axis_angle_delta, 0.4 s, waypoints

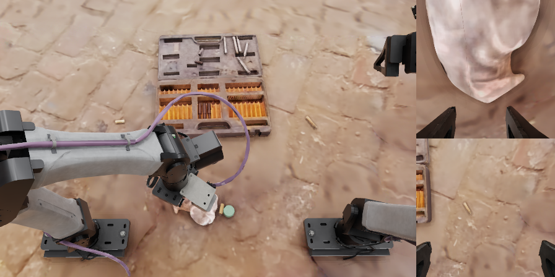R 274 -355 315, 47 0 -88, -2 -100 -1, 90. L 103 94 55, 0 2 -100, -90 44 1, 41. Camera -88 24 737, 44 0 -90, 0 -100 0

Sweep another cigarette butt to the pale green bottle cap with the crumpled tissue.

right position: -0.1 0.2 -0.1; rotation: 0.04 0.19 0.98 0.3
left position: 0.1 -0.1 0.7; rotation: -0.97 -0.08 0.21 0.8; gripper: 4.2
